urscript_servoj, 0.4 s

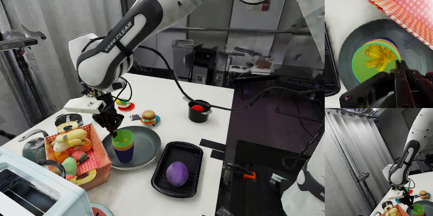R joints -19 37 20 -98 -15 124 98, 625 -20 122, -17 0 -99, 99 -1 -17, 3. Camera 250 404 563, 33 -79 -52, -92 -39 0
servoj([-0.3402, 0.6447, 0.3559, -1.7186, -0.2661, 2.1666, 1.7165])
rq_move(246)

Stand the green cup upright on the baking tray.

servoj([-0.3469, 0.6137, 0.3634, -1.7300, -0.2546, 2.1476, 1.7112])
rq_move(255)
